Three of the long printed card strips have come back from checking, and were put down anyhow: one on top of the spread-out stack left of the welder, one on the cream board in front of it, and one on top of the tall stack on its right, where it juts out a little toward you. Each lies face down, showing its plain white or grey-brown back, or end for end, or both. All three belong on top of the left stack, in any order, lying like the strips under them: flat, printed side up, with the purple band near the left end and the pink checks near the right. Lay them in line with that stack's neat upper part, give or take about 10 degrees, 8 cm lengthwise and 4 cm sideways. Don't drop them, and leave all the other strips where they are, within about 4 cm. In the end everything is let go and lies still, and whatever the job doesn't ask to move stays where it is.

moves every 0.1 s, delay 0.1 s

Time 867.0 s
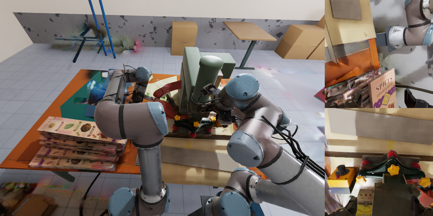C548 R561631363504589546400504502087 L451674383472566430479425437073

L501509504499500505500
L501509504499500505500
L501508504499500504500
L501508504499500504500
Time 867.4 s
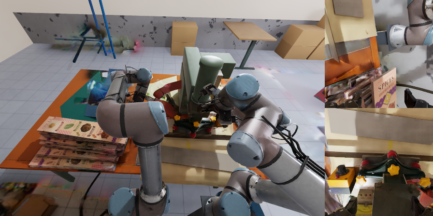C548 R561631363504589546400504502087 L451676384469564430482423438073

L501507503499500503500
L501506503499500503500
L501506503
L501505503500500503500
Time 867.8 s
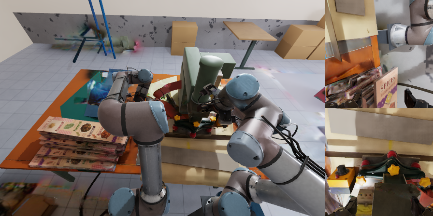C548 R561631363504589546400504502087 L451677385467563429484423439073

L501505502
L500505502
L500505502500499502500
L500505502
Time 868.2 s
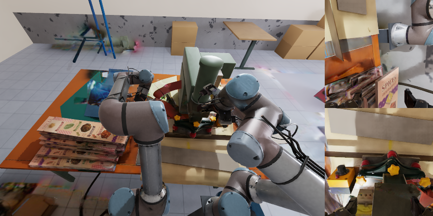C548 R561631363504589546400504502087 L451678385466562429486422439073

L500505502499499502500
L501505502
L501504502499500502500
L501504502
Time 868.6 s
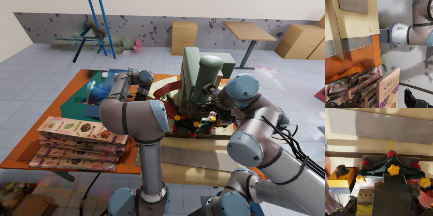C548 R561631363504589546400504502087 L451679386466561429488422439073

L501504502499500503500
L500503502
L500502502
L500502501
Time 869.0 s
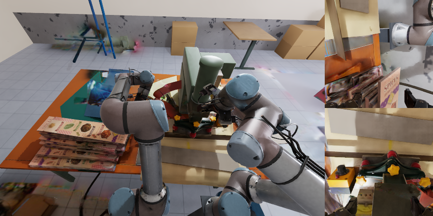C548 R561631363504589546400504502087 L451680386465560428489421439073

hold
hold
hold
hold
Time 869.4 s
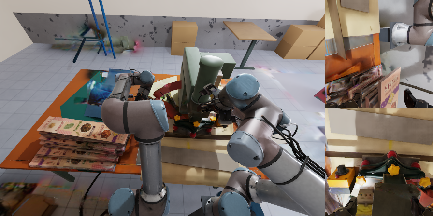C548 R561631363504589546400504502087 L451681386464559428490421440073

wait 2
L497503496496500500490
L494506492492500501490
L491509488487500502490
L490510487486499502490
L489511486486499503486
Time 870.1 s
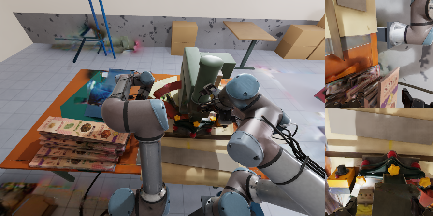C548 R561631363504589546400504502087 L451682385464555425490418444064

L489511485487499503489
L489511485489499502489
L490510485490500502489
L491510485491500502500
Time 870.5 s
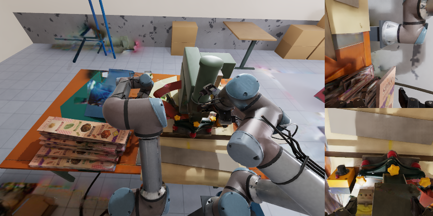C548 R561631363504589546400504502087 L448684381464546419492412453054

L491509486491500502500
L492508487492500502500
L493506489494499501500
L494505490496499501494
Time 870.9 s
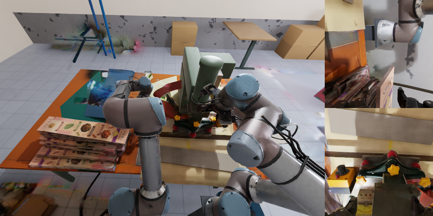C548 R561631363504589546400504502087 L446687378463540416493409460052

L495505490497499500494
L495504491498500500494
L496504491
L496503492
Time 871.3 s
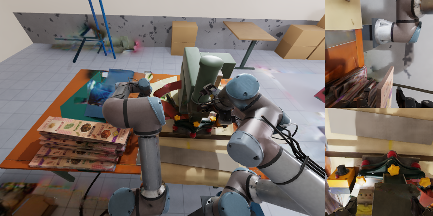C548 R561631363504589546400504502087 L445688376463537415494407463047

L496502493
L497502493
L497502494
L497501494
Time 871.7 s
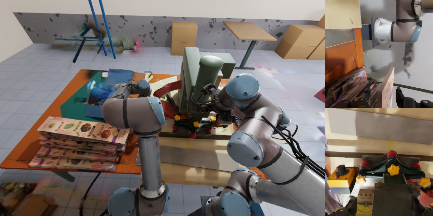C548 R561631363504589546400504502087 L444689374463536414494407463046

L497501495
L497500495
L498500496
L498500496
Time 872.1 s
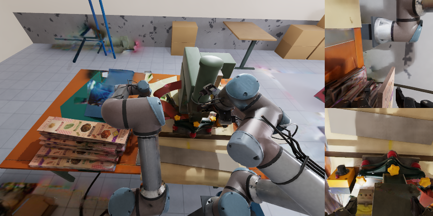C548 R561631363504589546400504502087 L444689373463536414494407463046

L498500496
L498500496
L498500496
L498501496
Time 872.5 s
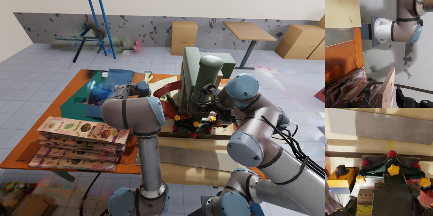C548 R561631363504589546400504502087 L443690372463536414494407463046

L498501496
L498500497
L498500497
L498500497
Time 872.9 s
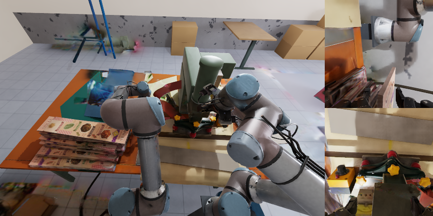C548 R561631363504589546400504502087 L443690371463536414494407463046

L499500498501500500460
L499499498501500500460
L499499499501500500460
hold
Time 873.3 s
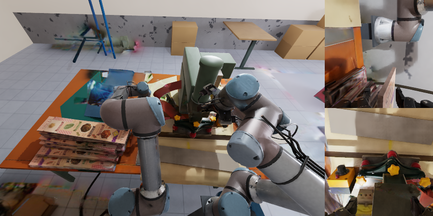C548 R561631363504589546400504502087 L443690371463536415494407463040

L500499499500500500466
L500499499500500500481
L500500500500500500485
L500500500500500500485
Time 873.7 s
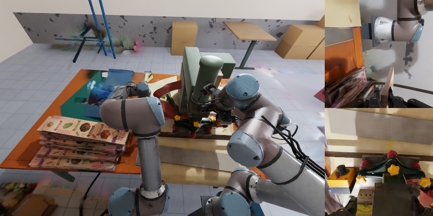C548 R561631363504589546400504502087 L443690371463537415494407463016

L500500500500500500485
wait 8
L499494499
L499488498
L498482497500500501490
L498478497
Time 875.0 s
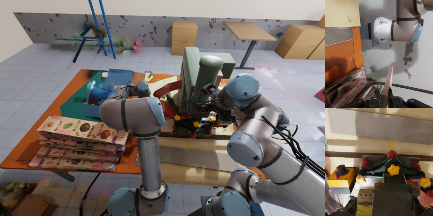C548 R561631363504589546400504502087 L443689370463537415494407463014

L498476497501500502487
L498475497501500502489
L498475497501500502491
L499480497500500501493
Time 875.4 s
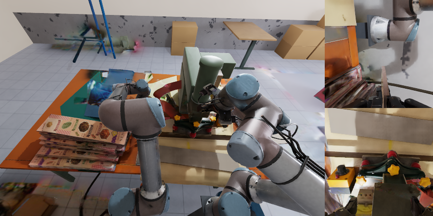C548 R561631363504589546400504502087 L442684369462536415495407463008

L499480498500500501493
L498480499500500502493
L498478499
L498479499501499503493
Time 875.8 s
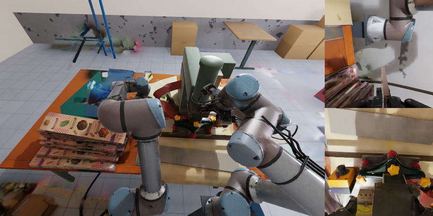C548 R561631363504589546400504502087 L442679369462536415496407463008

L498484499
L499489500
L499494500
L500496500
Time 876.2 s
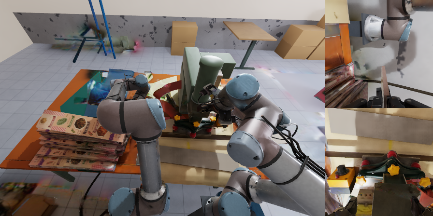C548 R561631363504589546400504502087 L441675369462536415498407462008

L500498500
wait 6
R505502498497500500500 L495497500502504499493
R511505496495501500500 L490493500504507498493
R516507494492501499500 L486490500506510497493
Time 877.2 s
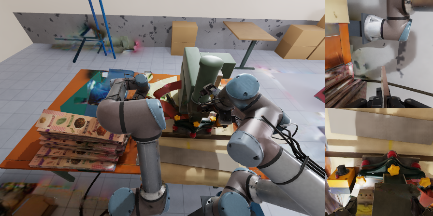C548 R562631363504589546400504502087 L441674369461536415498408461008

R518508493491501499500 L483488500507512496493
R520509492490501500500 L482487500508513497493
R520509491490501500500 L481486501508513497493
R521509490489501501500 L481485501508514497493
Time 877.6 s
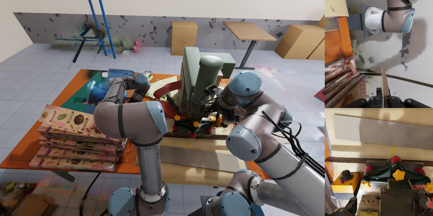C548 R566633361505592539400504502087 L437671369455542421492410457008

R521509490489501501500 L481485501508514497493
R517507491491501501500 L484488501507511498493
R517507491491501502500 L484488501506511498493
R517506490491501502500 L483488501506511498493
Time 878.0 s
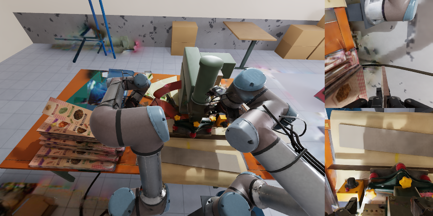C548 R571635359505595531400504503087 L433668369448548430485414452008

R518506489490501503500 L482487501506512498493
R520507488490501503500 L481486502507513497493
R517506489491501503500 L483488502506511498493
R518506489491501504500 L482489502506512497493
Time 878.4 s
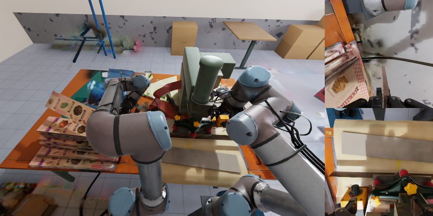C548 R575637357503597524400503504087 L429665369442553438479417449008

R517505489491501505500 L481490503506512497493
R518505488490501506500 L479490503505512497493
R519505488490501506500 L478490504505513497493
R518505489491501506500 L480491504505512497493
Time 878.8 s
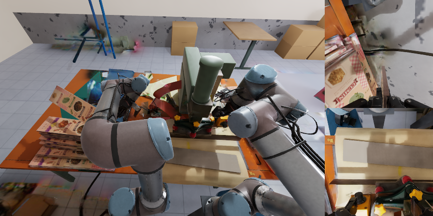C548 R579638354500599516400499504087 L424662370438557446472420447008

R518505489491501507495 L479493504505511497493
R519504489492500509495 L479494505504511496493
R519504489492500510495 L478496506504511496493
R520504489493500511490 L477497506504512496493
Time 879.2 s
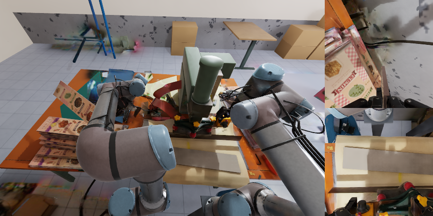C548 R584639352495600508400494505085 L419660371435561455464423447008

R520504489493500511500 L477497506503512496493
R516503491495501509500 L482498505503509497493
R517503493496500509500 L481499505502509496493
R517503494498500509500 L481500506502509496493
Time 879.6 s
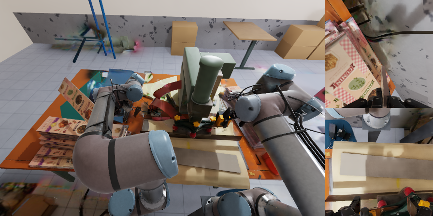C548 R589640349486599503401486506077 L414659372433564463457426448008

R519503495499499510500 L479501506502510496493
R521503495500499511500 L478502507502511496493
R522504496500498512500 L477502507502511496493
R521503496500498511500 L478502507501510496493
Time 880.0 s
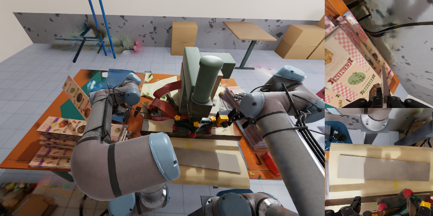C548 R593641348478598501403478506077 L409659373432567470451428451008

R521504497502498510500 L478501507501510496493
R521505498503497509500 L478501506501511497493
R522505499505497508500 L478501506501511497493
R523506500506497508500 L477501506501512497493
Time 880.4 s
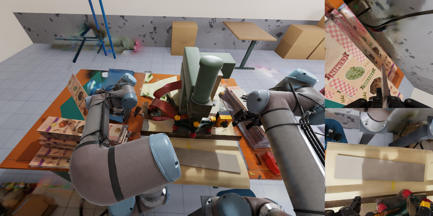C548 R598642347470595501405470504077 L404659375432570476444430454008

R523507501507497508500 L477501507500512497493
R523507501507497507500 L477501506500511498493
R522507501507497506500 L477500506500511498493
R523508501508496505500 L477499506500511499493
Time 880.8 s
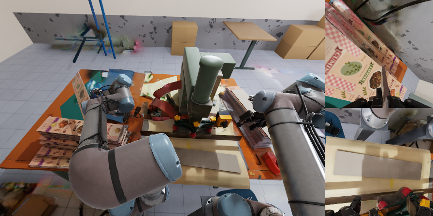C548 R604643347464593505407464499077 L398659376432571483439432460008

R523508501508496504500 L477499506500512499493
R523508501509496504500 L476498506499512499493
R523509501509496504500 L476498505499512499493
R521508500508497503500 L478499505499511499493
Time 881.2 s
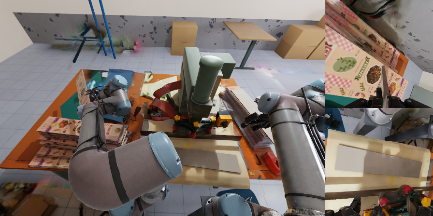C548 R609645348460591510408460494077 L393658378431572490434433466008

R521508500508497502500 L478498504499512499493
R521508500509497501500 L478498504499512499493
R522509500509497501500 L477497504498512500493
R522509500510496501500 L477497504498513500493
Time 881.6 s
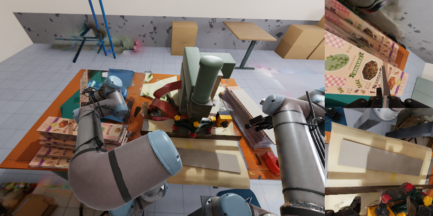C548 R614647348458589515410459489077 L387658379431572496431433473008

R523510500510496501500 L476496505498513500493
R519508500508497500500 L480497504498511500493
R519509499508497500500 L480497504498511500493
R519509499508497499500 L480497504497511500493
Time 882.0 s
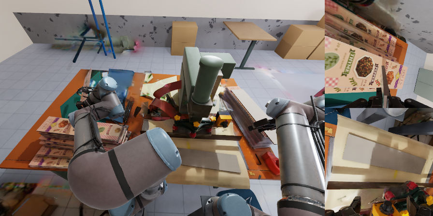C548 R619649348456587521410459483077 L382657379431573502429433481008

R520510498509497498500 L479497504497512500493
R522510498510497498500 L478496504497512499493
R522510498510497498500 L477496504496513499493
R523510498510497497500 L477497504496513498493
